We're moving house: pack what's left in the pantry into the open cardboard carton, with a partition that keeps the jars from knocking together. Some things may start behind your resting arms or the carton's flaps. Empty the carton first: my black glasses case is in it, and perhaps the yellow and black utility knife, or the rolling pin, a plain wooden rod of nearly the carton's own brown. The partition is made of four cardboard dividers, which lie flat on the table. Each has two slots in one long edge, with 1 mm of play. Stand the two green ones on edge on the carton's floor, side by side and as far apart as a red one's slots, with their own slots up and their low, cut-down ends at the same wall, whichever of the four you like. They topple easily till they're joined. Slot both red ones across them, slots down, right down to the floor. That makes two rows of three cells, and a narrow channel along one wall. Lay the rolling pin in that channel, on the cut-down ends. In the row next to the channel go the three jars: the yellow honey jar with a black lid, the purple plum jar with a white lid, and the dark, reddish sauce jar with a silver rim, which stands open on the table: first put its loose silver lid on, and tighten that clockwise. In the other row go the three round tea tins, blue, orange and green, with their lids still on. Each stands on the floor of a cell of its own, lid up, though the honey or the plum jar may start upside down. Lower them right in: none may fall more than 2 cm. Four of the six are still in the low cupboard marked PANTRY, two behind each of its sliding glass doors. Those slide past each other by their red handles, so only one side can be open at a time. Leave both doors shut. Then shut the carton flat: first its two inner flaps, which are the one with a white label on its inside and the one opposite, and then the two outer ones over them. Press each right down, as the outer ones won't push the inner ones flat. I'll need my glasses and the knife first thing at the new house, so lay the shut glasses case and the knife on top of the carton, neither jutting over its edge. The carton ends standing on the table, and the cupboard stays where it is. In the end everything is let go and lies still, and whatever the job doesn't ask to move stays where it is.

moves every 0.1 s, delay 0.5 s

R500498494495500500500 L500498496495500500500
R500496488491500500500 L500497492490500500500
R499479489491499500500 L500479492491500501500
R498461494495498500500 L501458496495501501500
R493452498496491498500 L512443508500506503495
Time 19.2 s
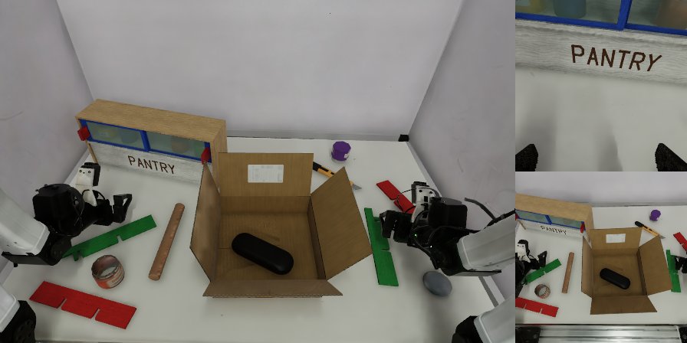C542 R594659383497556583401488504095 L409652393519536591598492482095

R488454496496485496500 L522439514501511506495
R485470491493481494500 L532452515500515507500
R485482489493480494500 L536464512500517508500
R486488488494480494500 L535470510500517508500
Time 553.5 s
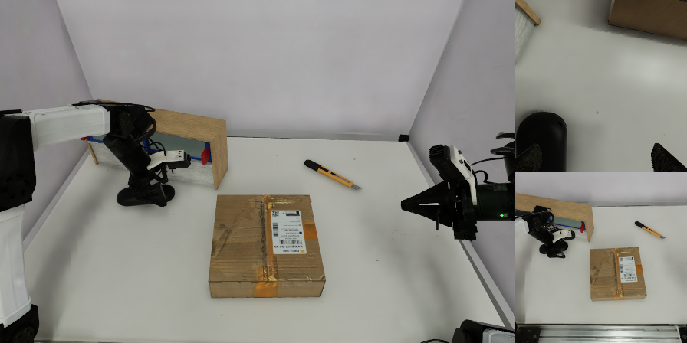C542 R565602342416544532464498407000 L442648391540592500517493402089

L492486525511504490500
L496487526512504490500
L498485524512503490500
L501487518509503490500
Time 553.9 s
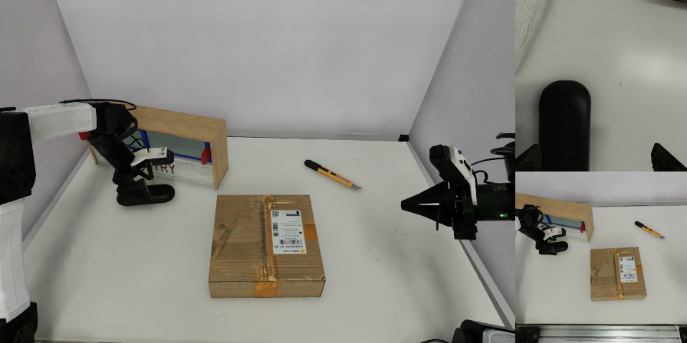C542 R565602342416544532464498407000 L430651397541591502518494402089

L504488512507502491500
L506490507505502491500
L507493504503502491500
L507495501501502492500
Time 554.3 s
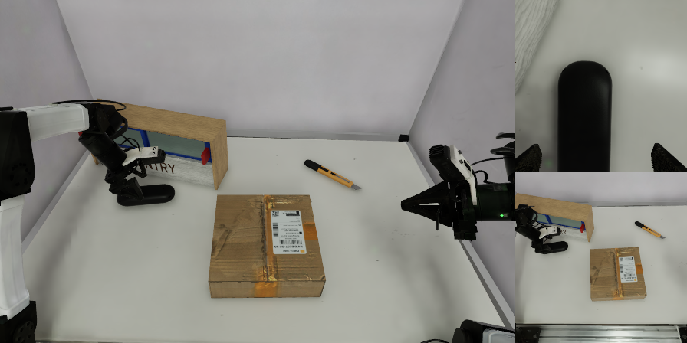C542 R565602342416544532464498407000 L425654402542591505518498402089

L506496500501502492500
L506496499500501492500
L506493500501501492500
L506490502502501492500
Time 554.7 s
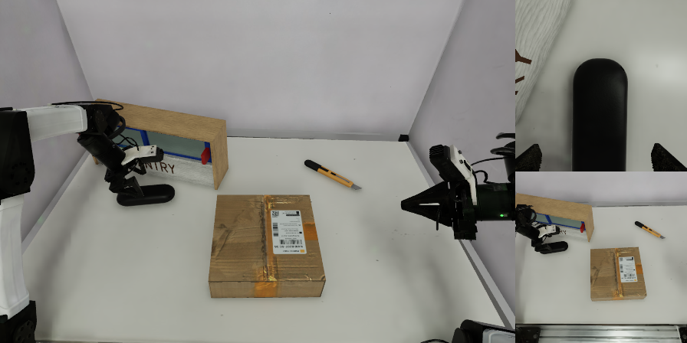C542 R565602342416544532464498407000 L424655404543590509517502402089

L506488502502501492500
L506487502502501492500
L506487502502501492500
L506487502502501492500
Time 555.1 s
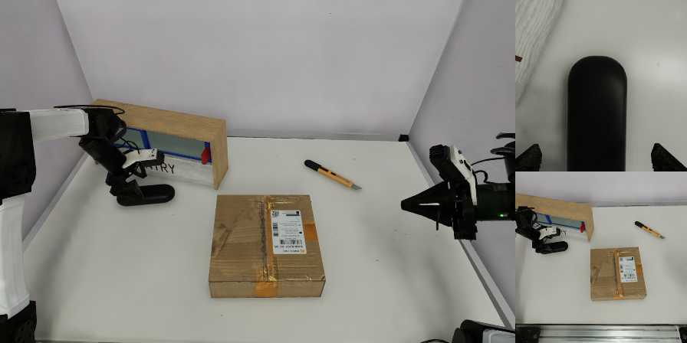C542 R565602342416544532464498407000 L424657404543590508517500402089

L506487502502501492500
L505488502502501494500
L504490501502502495500
L503491501502502497500
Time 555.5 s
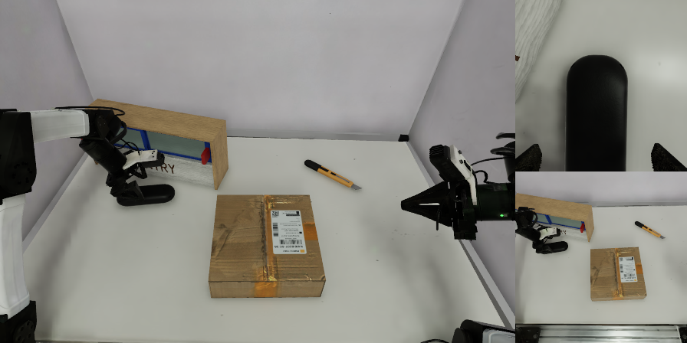C542 R565602342416544532464498407000 L424658404543590508517501402089

L502492502
L500493502
L499494503
L499494503
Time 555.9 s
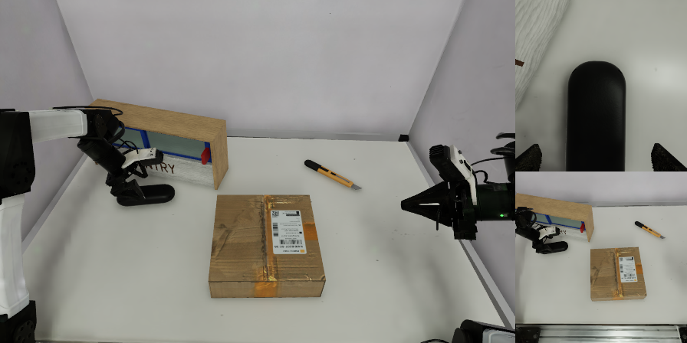C542 R565602342416544532464498407000 L425657404547588508517500402089

L499494503
L499495503
L499496501
L499497500
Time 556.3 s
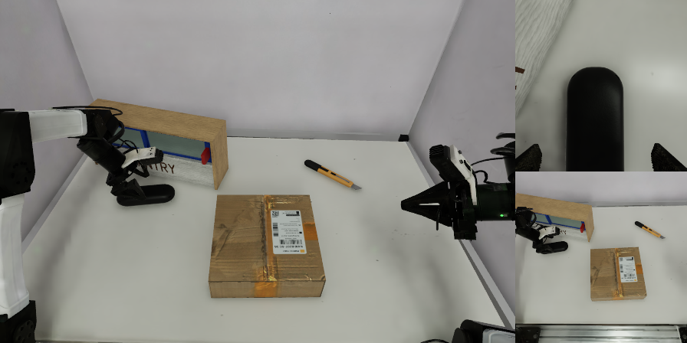C542 R565602342416544532464498407000 L426656404550586508516500401089

L499498499
L499498499
hold
hold
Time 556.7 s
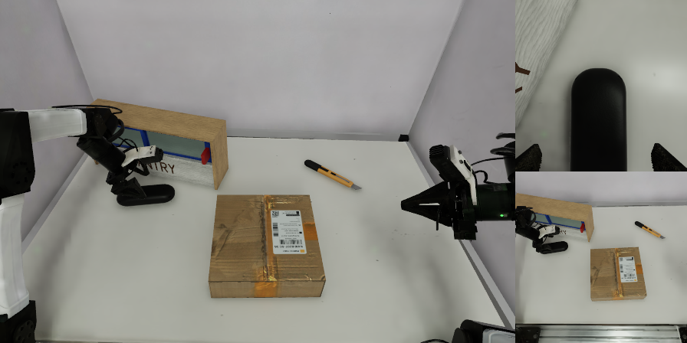C542 R565602342416544532464498407000 L426655405550586509516501401089

hold
L499502499
L499502499
L499503499
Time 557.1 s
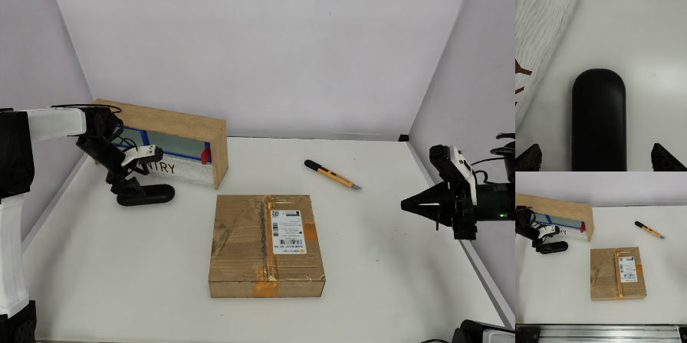C542 R565602342416544532464498407000 L426655405550586509516501401089

L499502500
L500511502500499500500
L500518505501499500500
L500519505
L500525502
L500528499
L500530498
L500529498497499500500
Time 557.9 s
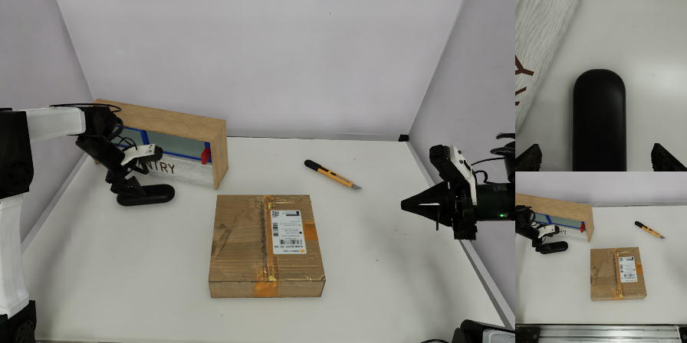C542 R565602342416544532464498407000 L426654405550586510516502401089

L500529497496499500500
L500530496495499500500
L500532493494499500500
L499534492493499500500
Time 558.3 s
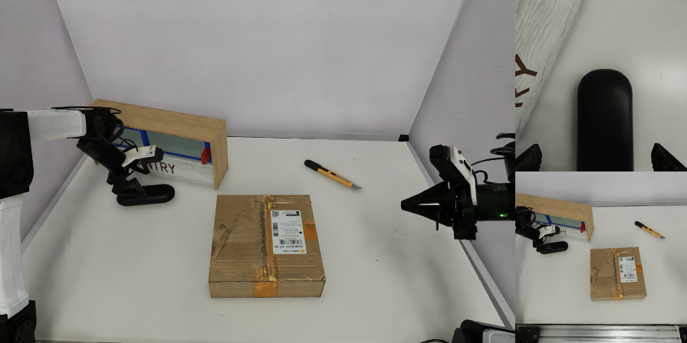C542 R565602342416544532464498407000 L426656406550586512516505401089

L499532492493499500500
L500529493494499500500
L500526494495499500500
L500524494495499500500
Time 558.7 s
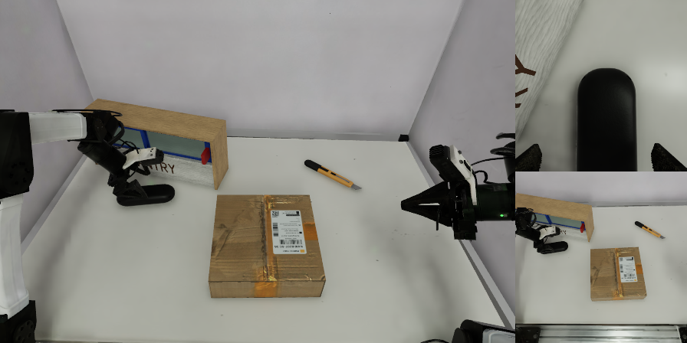C542 R565602342416544532464498407000 L426658406550585513516506401089

L500523495495499500500
L500523495495499500500
L500521494495499500500
L501515495496499500500
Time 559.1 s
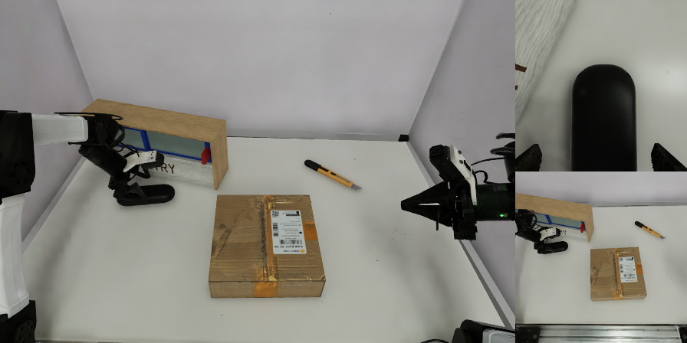C542 R565602342416544532464498407000 L425660406550586512516505401089

L501505499
L501498502
L501497502
L501497502
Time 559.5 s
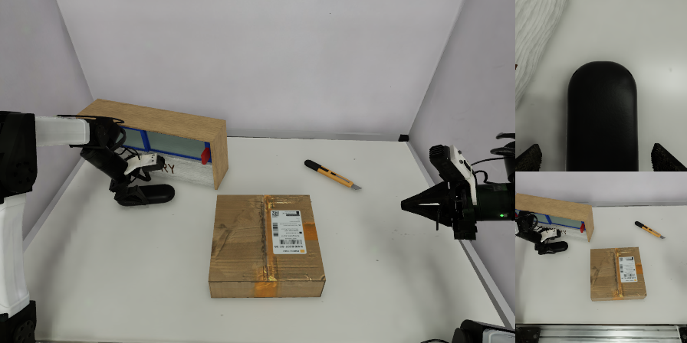C542 R565602342416544532464498407000 L425663405550586510516503401089

L501497501
L501497501
L501497501
L501497501
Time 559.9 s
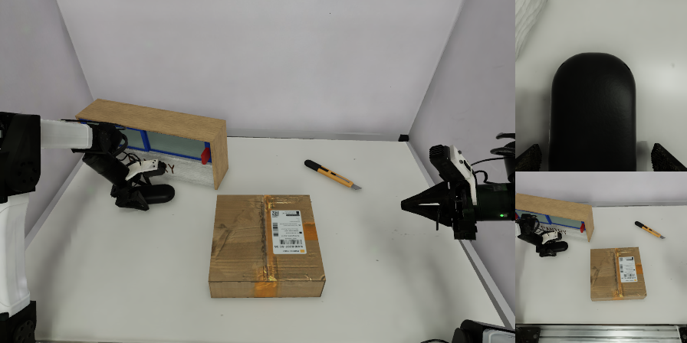C542 R565602342416544532464498407000 L425667404550586508517500401089

L501497501
L501497501
L501497501
L500497501501501500460
L500497501501501500460
L500497502501501500473
L500498501501500500489
L500498501501500500489
L500498501501500500489
L500498501
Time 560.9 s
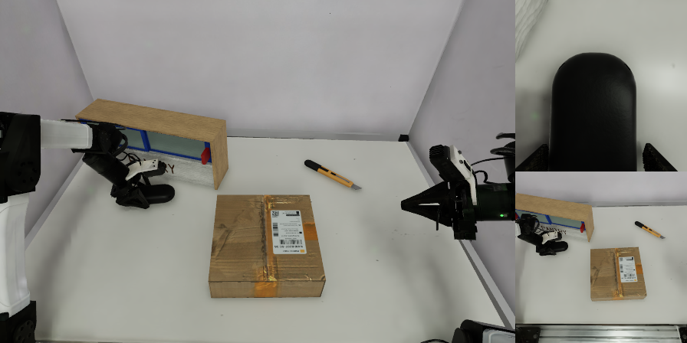C542 R565602342416544532464498407000 L425667404550586509517500401067

L500498501
L500498501
L500498501
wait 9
L500484494497500500490
L500469488494500500490
L504452483492501501490
L509440481492502501490
L519446475491503502490
L527460468488505503490
L532475463486505503490
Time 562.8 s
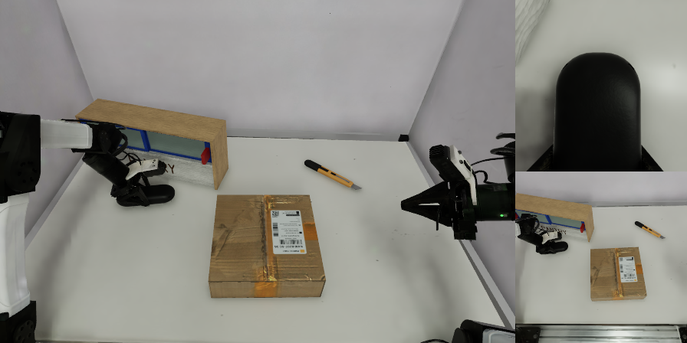C542 R565602342416544532464498407000 L425665403550586507517498401060

L535482464486505504490
L534482468488503504490
L532479474491503504490
L535477481495502503490
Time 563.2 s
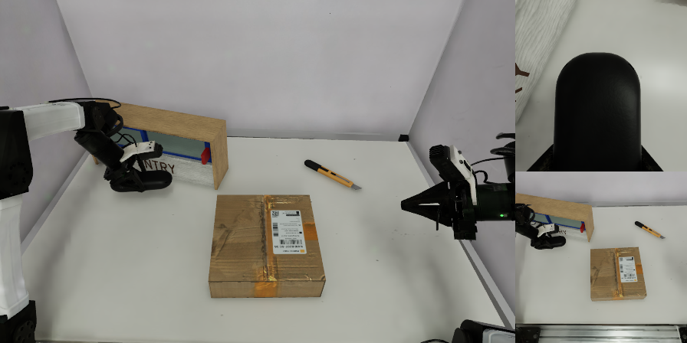C542 R565602342416544532464498407000 L427649402549587505516497401060

L537476485498501502490
L538477488500500501490
L541479491502499501490
L543481494503499501490
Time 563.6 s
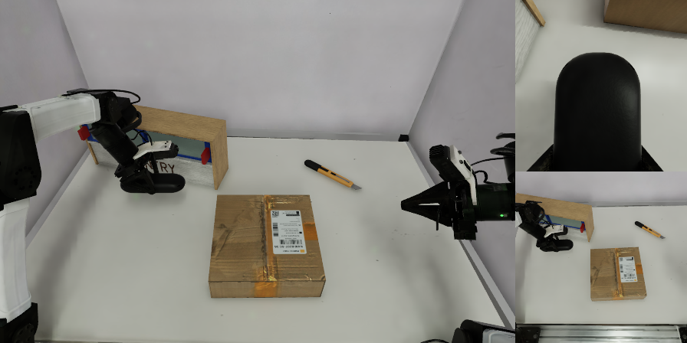C542 R565602342416544532464498407000 L440643392546588492508487401060

L544483497504498501490
L545486498504497500490
L545492498503497500490
L546497498503496500490
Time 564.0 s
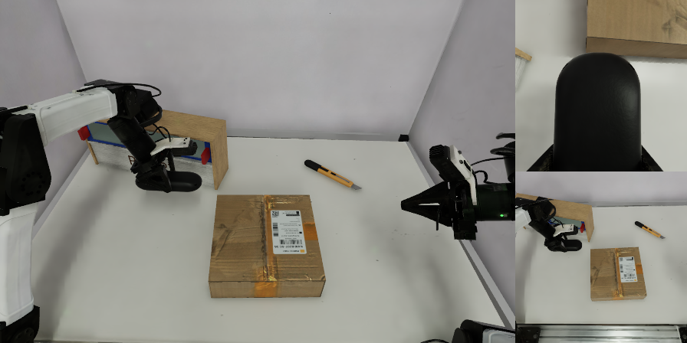C542 R565602342416544532464498407000 L452636388545589490504487401060

L547501499503496500490
L549506499503496499490
L550510500502496499490
L536514504501496500490
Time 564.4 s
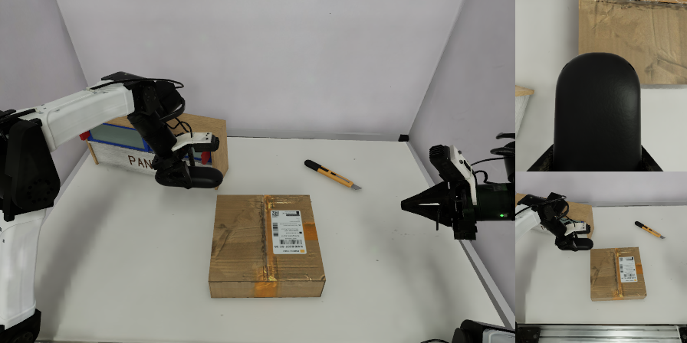C542 R565602342416544532464498407000 L464631386545589493503491400060

L537515503501496500490
L538515501502497499490
L542514500503497499490
L548515497503498497490
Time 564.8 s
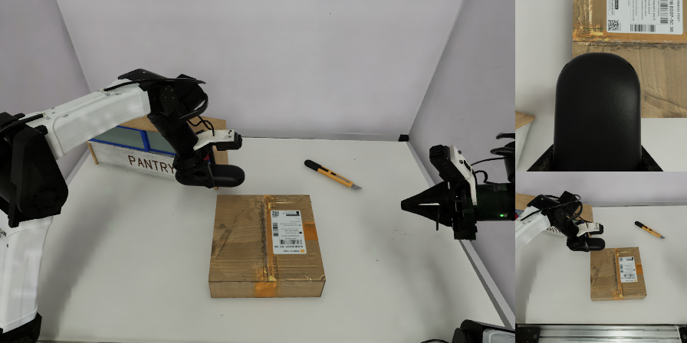C542 R565602342416544532464498407000 L480626382547588498503496400060

L552517494503498497490
L543517498503497497490
L541521500503497496490
L541525501504498496490
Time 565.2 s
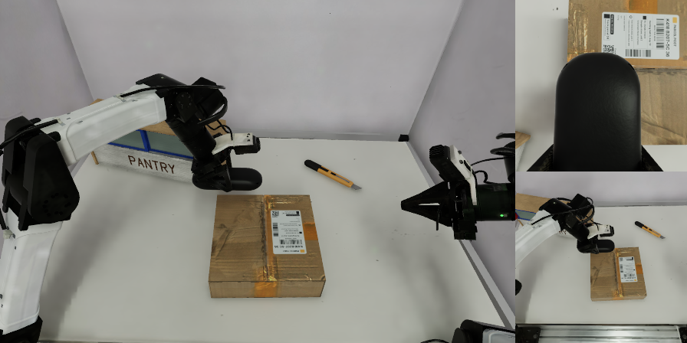C542 R565602342416544532464498407000 L488627380548588499504497400060

L532524504503498496490
L523537505
L515545504500499500490
L510544505
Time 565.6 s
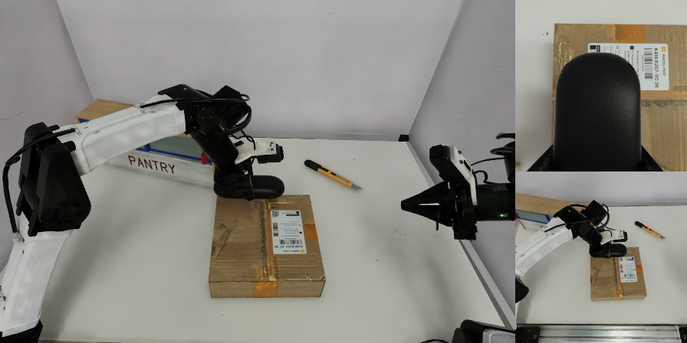C542 R565602342416544532464498407000 L501628374550587501502499400060

L508539505
L508534507501499500490
L507535505
L507530505
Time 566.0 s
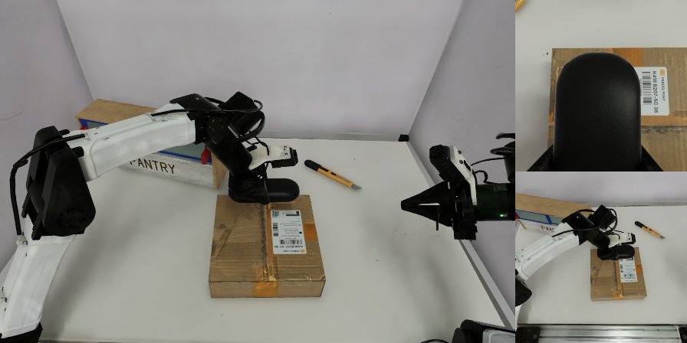C542 R565602342416544532464498407000 L507630373553584503503502400060

L506528504500499501490
L505527503
L504529502499499503490
L502532501498499503490
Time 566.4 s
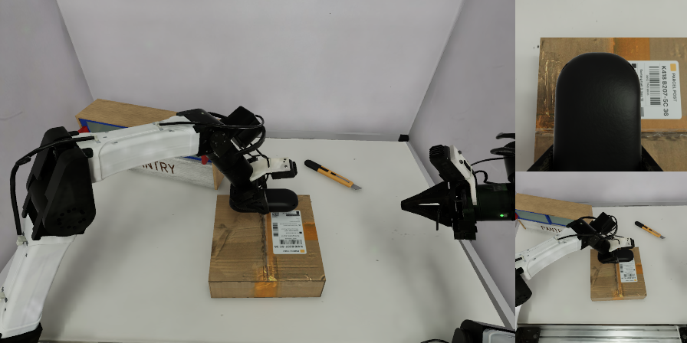C542 R565602342416544532464498407000 L507637373553585502503501400060

L502531501498499503490
L503530501498499503490
L503527501498499503490
L504525502
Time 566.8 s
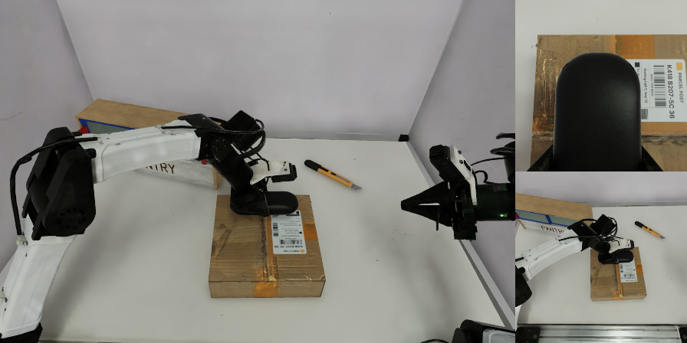C542 R565602342416544532464498407000 L508640373553585503503502400060

L504524502
L504523502
L504523502
L504521501
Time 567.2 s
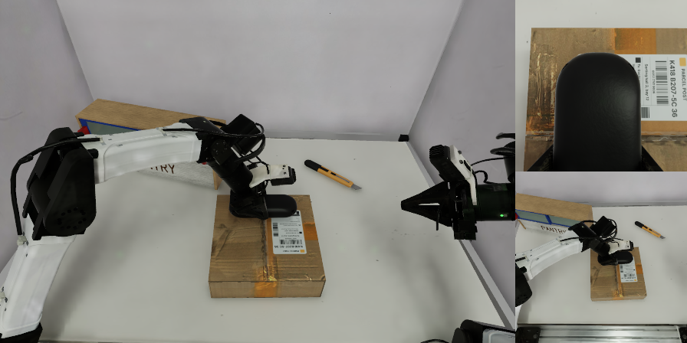C542 R565602342416544532464498407000 L507642373552585502503501400060

L503514501
L502505500
hold
hold
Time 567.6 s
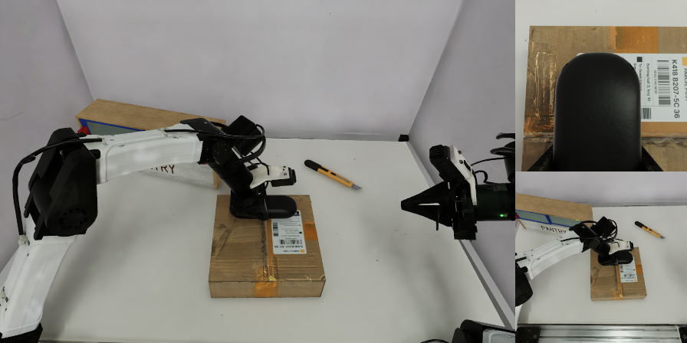C542 R565602342416544532464498407000 L507643373552586502503500400060

hold
hold
L498498499
L498499499
